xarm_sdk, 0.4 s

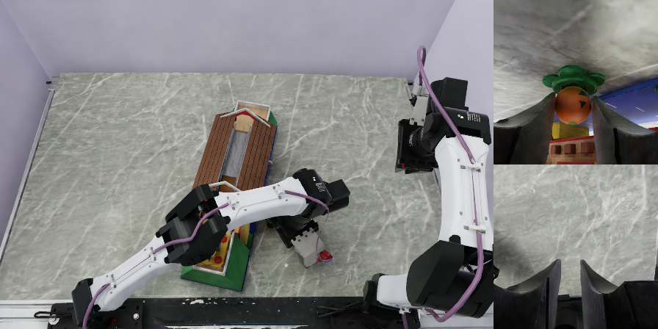R 271 -366 218, 42 -6 -91, -15 -99 0, 19. L 241 -108 24, 15 12 -98, -53 85 2, 36. Camera -189 9 974, 52 -4 -85, -2 -100 3
right.set_servo_cartesian([271.0, -365.6, 217.9, -179.7, -24.8, -8.5])
right.set_gripper_position(187)
left.set_servo_cartesian([240.7, -107.7, 23.7, 178.8, 11.0, -148.1])
left.set_gripper_position(347)

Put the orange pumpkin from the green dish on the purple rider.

right.set_servo_cartesian([271.2, -365.6, 218.1, -179.7, -24.9, -8.5])
right.set_gripper_position(192)
left.set_servo_cartesian([241.3, -109.3, 59.4, 179.0, 10.8, -148.4])
left.set_gripper_position(0)
